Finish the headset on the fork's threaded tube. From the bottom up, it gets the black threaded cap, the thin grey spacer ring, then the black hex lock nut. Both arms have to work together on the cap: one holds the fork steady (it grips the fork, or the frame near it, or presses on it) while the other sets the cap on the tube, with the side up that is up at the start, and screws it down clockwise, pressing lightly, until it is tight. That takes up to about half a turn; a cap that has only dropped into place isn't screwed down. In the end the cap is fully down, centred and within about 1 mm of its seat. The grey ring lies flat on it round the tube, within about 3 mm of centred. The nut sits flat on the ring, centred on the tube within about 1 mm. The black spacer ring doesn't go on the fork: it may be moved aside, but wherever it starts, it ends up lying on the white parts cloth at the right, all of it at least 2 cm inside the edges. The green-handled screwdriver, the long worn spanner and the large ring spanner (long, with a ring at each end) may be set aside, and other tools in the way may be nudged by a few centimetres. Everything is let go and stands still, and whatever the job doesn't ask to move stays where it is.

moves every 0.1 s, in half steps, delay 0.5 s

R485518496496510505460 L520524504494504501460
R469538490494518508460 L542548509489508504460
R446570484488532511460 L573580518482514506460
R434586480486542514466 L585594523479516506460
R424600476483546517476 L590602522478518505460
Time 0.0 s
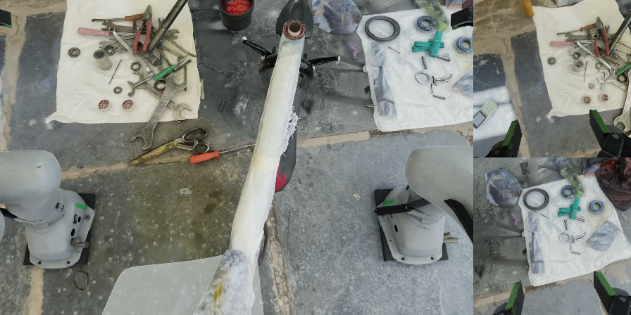C569 R635692408502589546600498500088e620647259 L357687406498586550600502500088e375646256

R420600478484550520485 L589600524479518506460
R418604477482550519494 L590600522479518506460
R415604477483550517500 L590600522478516505460
R415602477484550520500 L589600524478516505469
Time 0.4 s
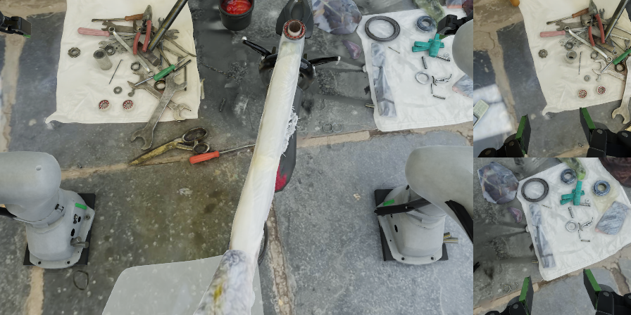C569 R626705404503593537597506478058e618645260 L370702408499592539599506489058e373640263

R415602477484548520500 L589598524478518505478
R415604477482548519500 L592600524479518506486
R414604479482550519500 L591598525478516508495
R414604479484550520500 L589598524478516508500
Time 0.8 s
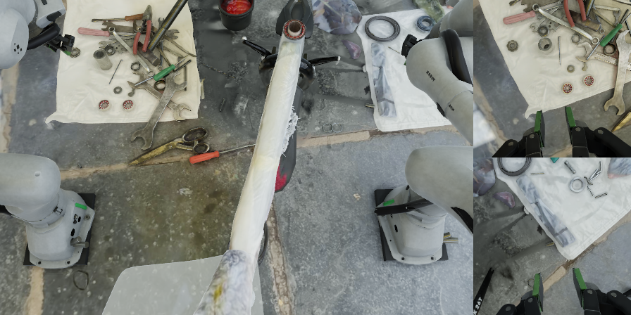C569 R609727398500597524580514442042e615640266 L389724412499597524596507475022e372627284

R412604477484550520500 L591600525476518507500
R417598478485546519500 L586600524478518508500
R424590482486542517500 L586596524478516508500
R445566488490532515500 L569574520482512506500
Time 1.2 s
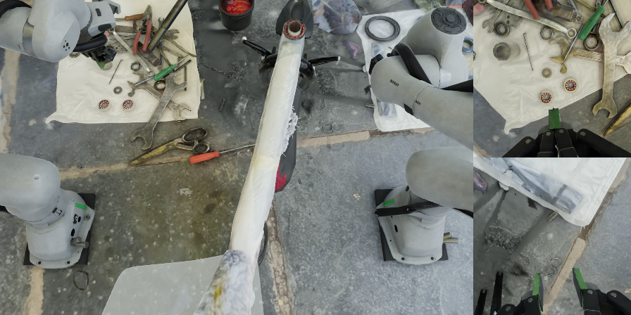C569 R592749393493599511551513415042e614630283 L407745415496600507592506461000e376621314

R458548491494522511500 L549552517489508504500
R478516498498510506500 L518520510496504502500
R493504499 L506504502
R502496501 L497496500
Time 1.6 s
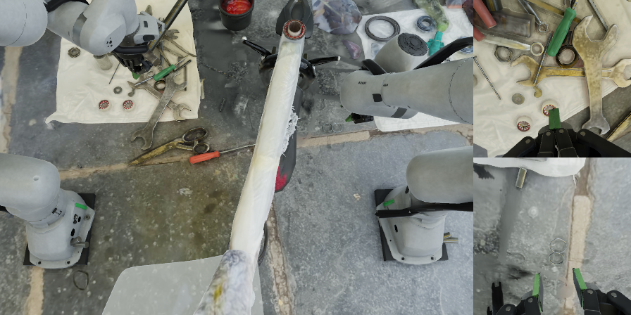C569 R575769388482598503517507402042e612621310 L426767419491599491585503448000e382625344

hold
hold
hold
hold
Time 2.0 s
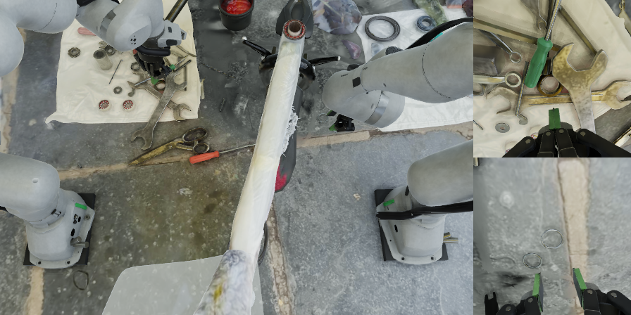C569 R570775387477597503507504400042e609620326 L432774421489598486583501445000e386631357

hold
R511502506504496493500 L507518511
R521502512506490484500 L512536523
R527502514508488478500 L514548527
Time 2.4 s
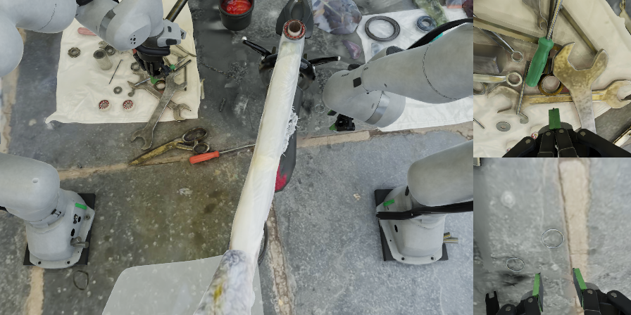C569 R570775386477597503507504400042e609620325 L432773421489598486583501445000e386632357

R527502514508488478500 L512542523
R527502517509488479500 L505526509
R526502519509488479500 L500522503
R522504526508492484500 L500516500502500501517
R523504532510498488500 L502508501502500501517
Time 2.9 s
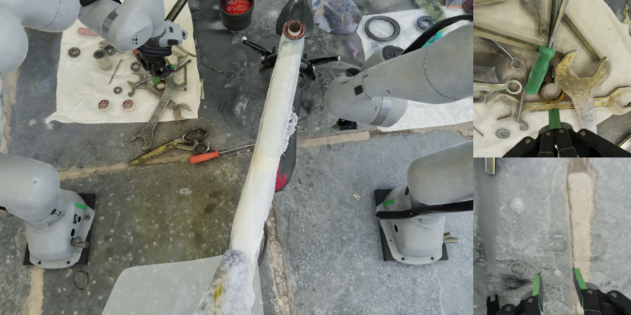C569 R573775388486599505514506401042e609620325 L434779424490598486583501445000e387634361

R519508544510508500500 L503502503502500501532
R511512550510518510500 L502502501502500501524
R489514542502518517500 L503506500499500502533
R469512534494516516500 L503508500499500502525
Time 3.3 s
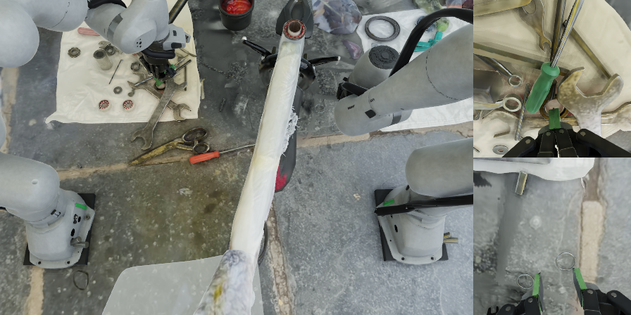C569 R579776392500599510523510403042e608621326 L434784425490598486583501445003e388637365

R445508520487512515500 L502510501500500500517
R437508508483510514500 L499512502502500501508
R429508504482512516500 L500512500
R432508504482512516500 L500510500
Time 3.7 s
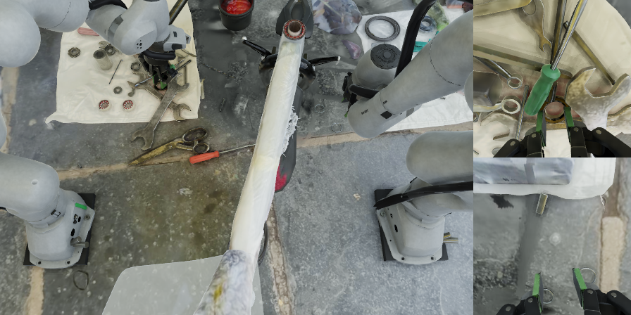C569 R583778401498599515513516402042e610622335 L434784424489598486583501445036e388638365

R449524505488506511500 L500506503501500498460
R465536505495502506500 L500504503501500498460
R482534500 L502504501500500500460
R490522502 L500502500500500500460
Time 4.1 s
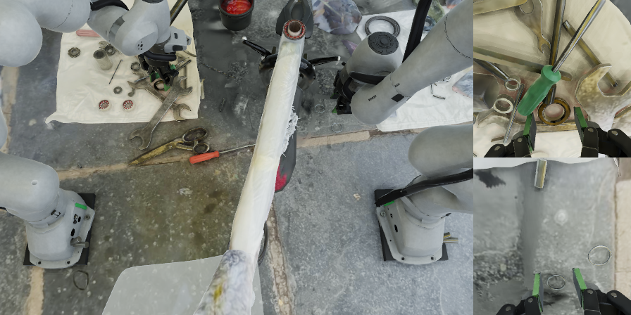C569 R571779403488599505502506400042e619625349 L434786424488598486583502445053e389638366

R501510506500500500460 L502484501500500500460
R495506503500500500460 L503466503500500500460
R493502502500500500461 L505446504
R496502502500500500470 L503442503
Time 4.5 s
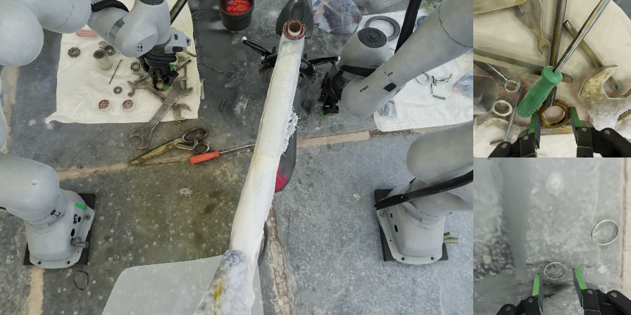C569 R563785403483599500499500400042e621629358 L434786424489598487583502445042e389638366

R497504497499500502480 L503468500
R497504497499500502489 L501492498
R503486500 L501504498
R509468502
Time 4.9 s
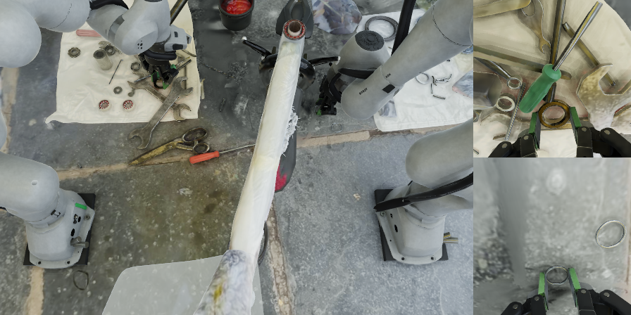C569 R564786404484599501499500400021e620630361 L435780425489598487583502445042e388637364

R542452511
R569448517
R597462523499482502500e566482448
R611474529499462502500e583496465
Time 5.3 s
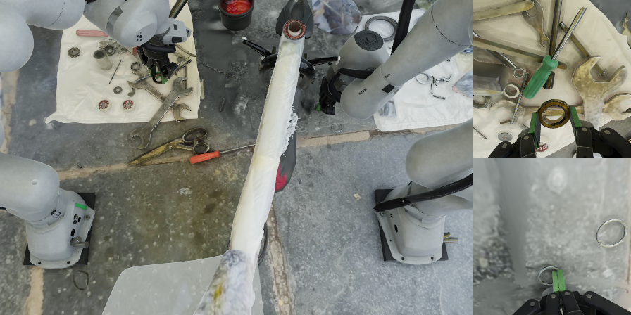C569 R564786404483599500499500400001e621629358 L435776425488598486583502445042e388635361

R627484534500450503500e596506478
R633490539500448503500e595512482
R611494532499456502500
R587494527500460500500
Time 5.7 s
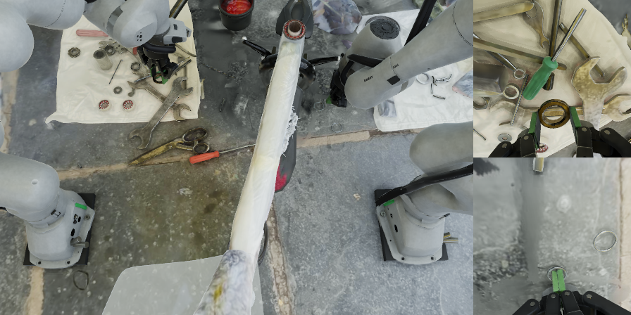C569 R575778407484599500502500400001e629626350 L435776425489598486583502445042e388635361

R565494522500470500500
R551498516499480502500
R518500507499490502500
R503498505
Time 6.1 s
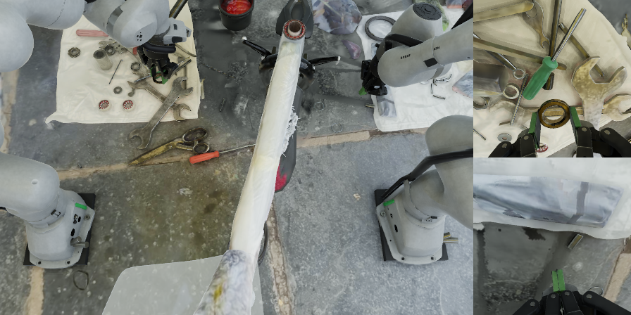C569 R601776413484598494536500407001e643627346 L435776425489598486583502445042e388635361

R493498502
R496498502
R496498502
R497498503
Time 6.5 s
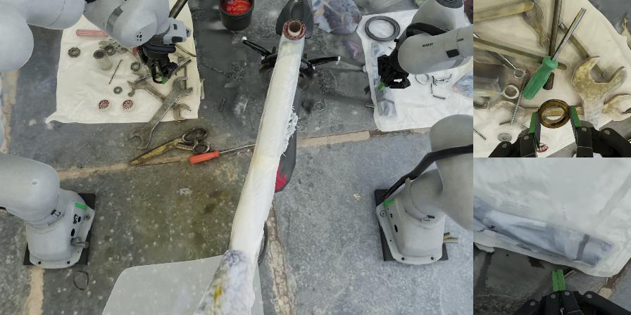C569 R612776416485598490551499414001e651629345 L435776425489598486583502445042e388635361

hold
hold
hold
hold
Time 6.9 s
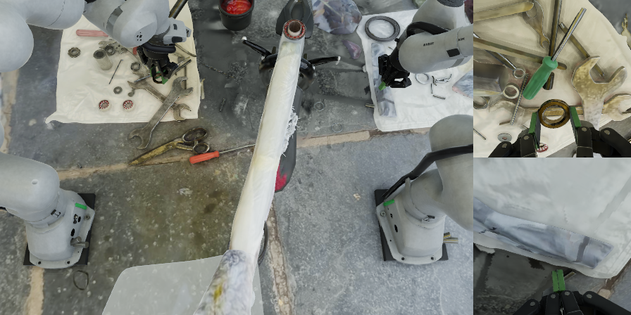C569 R612776416485598490551499414001e651629345 L435776425489598486583502445042e388635361

R472502493500508500540
R445504486500518500540
R407508475501528498540
R394510472501534498530
R385512473501534498522
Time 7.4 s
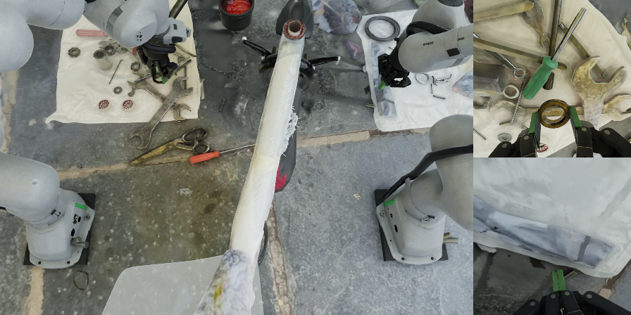C569 R612776417485598491551499414001e650629345 L435776425489598486583502445042e388635361

R389512474501536498513e420492522
R391512475501536498500e418494521
R392512474503534500500
R414510479502528501500
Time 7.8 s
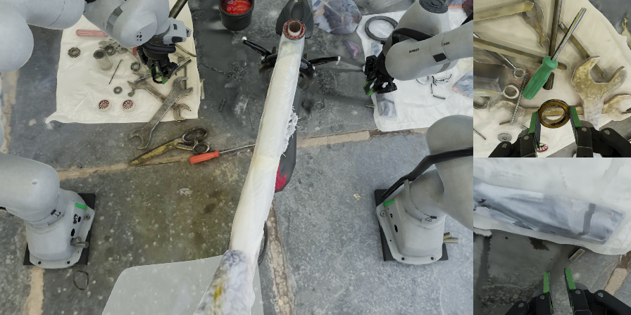C569 R595777412484598494533499406030e642627348 L435776425489598486583502445042e388635361

R439510486500522500500
R477506497498510499500
R490502500
R506502502
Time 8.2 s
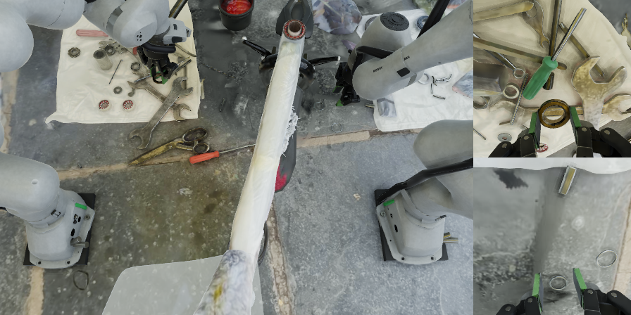C569 R571779407483599499508500400043e628626352 L435776425489598486583502445042e388635361

hold
hold
hold
hold
